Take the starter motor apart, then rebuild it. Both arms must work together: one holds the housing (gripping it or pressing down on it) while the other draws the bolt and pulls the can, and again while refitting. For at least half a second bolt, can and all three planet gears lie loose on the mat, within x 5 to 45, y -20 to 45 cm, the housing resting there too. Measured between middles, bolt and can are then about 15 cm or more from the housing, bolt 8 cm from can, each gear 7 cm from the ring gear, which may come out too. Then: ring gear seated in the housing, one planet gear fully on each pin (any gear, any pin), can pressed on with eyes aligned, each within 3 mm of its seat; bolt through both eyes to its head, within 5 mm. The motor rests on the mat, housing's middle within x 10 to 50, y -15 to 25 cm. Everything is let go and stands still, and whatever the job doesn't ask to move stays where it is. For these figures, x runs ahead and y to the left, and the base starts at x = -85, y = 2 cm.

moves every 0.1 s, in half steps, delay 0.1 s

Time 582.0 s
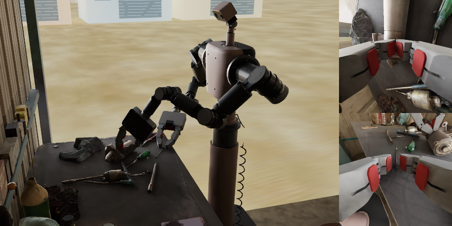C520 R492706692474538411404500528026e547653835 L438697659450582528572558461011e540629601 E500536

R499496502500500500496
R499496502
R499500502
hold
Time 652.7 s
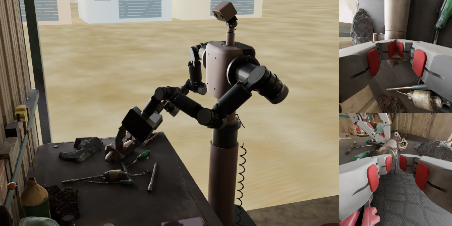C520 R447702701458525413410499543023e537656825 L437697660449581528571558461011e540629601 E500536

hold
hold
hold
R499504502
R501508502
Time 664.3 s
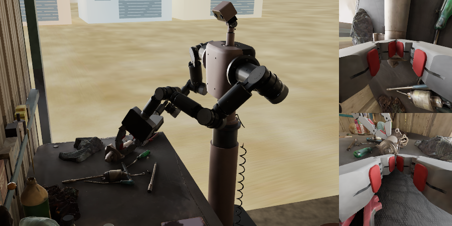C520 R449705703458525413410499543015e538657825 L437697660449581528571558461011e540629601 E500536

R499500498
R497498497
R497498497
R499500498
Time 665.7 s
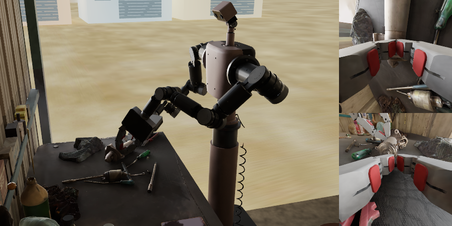C520 R448704702458525413410499543017e537657824 L437697660449581528571558461011e540629601 E500536

R500494500
R500494500
R500496500
hold
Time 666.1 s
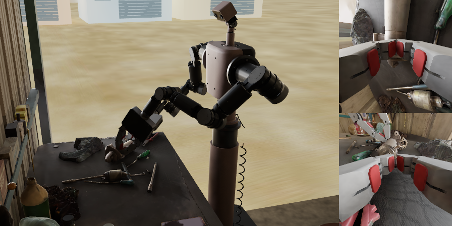C520 R447703701458525413410499543017e537656825 L437697660449581528571558461011e540629601 E500536

hold
hold
R500500500500500500509
R500498500500500500509
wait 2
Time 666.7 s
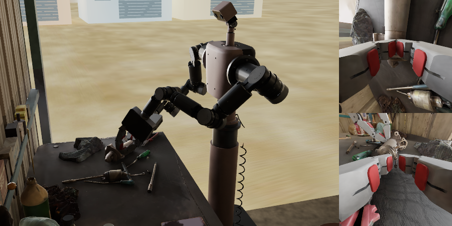C520 R447702701458525413410499543022e537656825 L437697660449581528571558461011e540629601 E500536

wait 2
R502504501
R501506502
R501506502
R501506502
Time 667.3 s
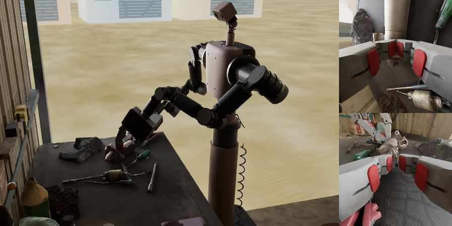C520 R448703701458525413410499543023e537656825 L437697660449581528571558461011e540629601 E500536

R501508502
R501508502
R499504502
hold
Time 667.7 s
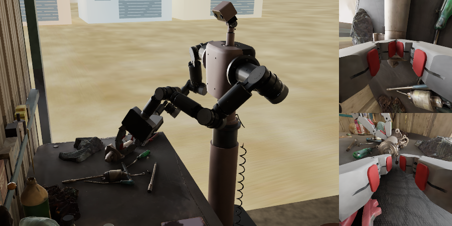C520 R449705702458525413410499543025e537657824 L437697660449581528571558461011e540629601 E500536

hold
hold
hold
hold
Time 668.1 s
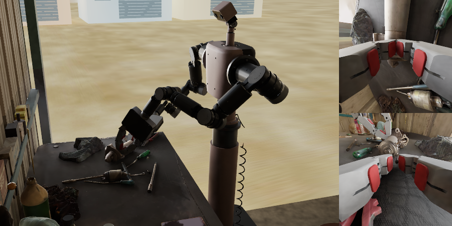C520 R449705702458525413410499543022e537657824 L437697660449581528571558461011e540629601 E500536

hold
hold
hold
hold
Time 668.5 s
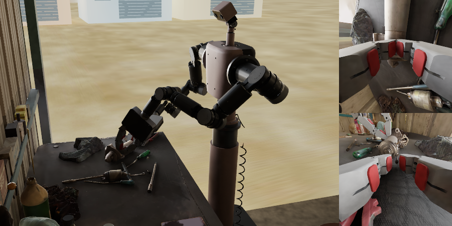C520 R449705702458525413410499543025e537657824 L437697660449581528571558461011e540629601 E500536

hold
hold
R500498500
R498498501
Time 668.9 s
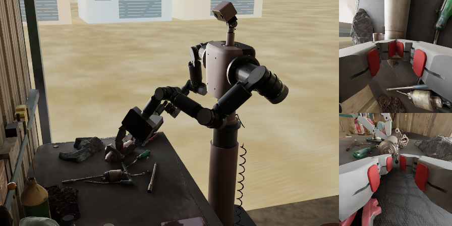C520 R449705702458525413410499543025e537657824 L437697660449581528571558461011e540629601 E500536

R498498501500500500493
R498498499500500500493
hold
hold
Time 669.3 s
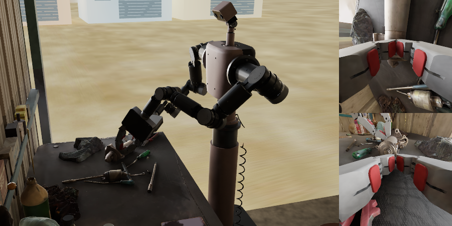C520 R448705702458525413410499543015e537657824 L437697660449581528571558461011e540629601 E500536

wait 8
R500500500500500500509
R500500500500500500509
hold
hold
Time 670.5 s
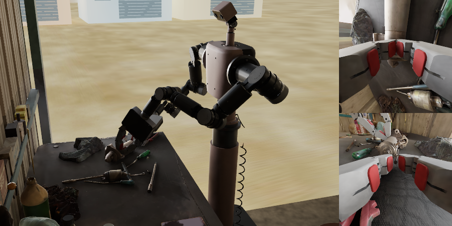C520 R448705702458525413410499543021e537657824 L437697660449581528571558461011e540629601 E500536

hold
hold
hold
R500500500
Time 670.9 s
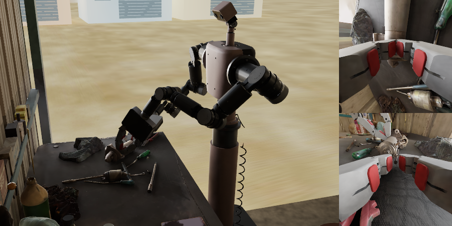C520 R448705702458525413410499543023e537657824 L437697660449581528571558461011e540629601 E500536

R499500498
hold
R498500499500502500494
R500500500500500500493
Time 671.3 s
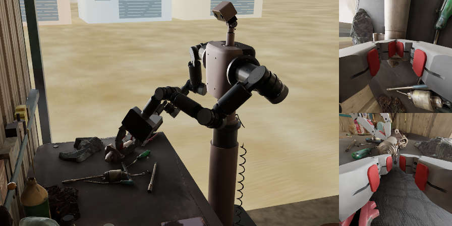C520 R448705702458525413410499543022e537657824 L437697660449581528571558461011e540629601 E500536

hold
hold
hold
hold
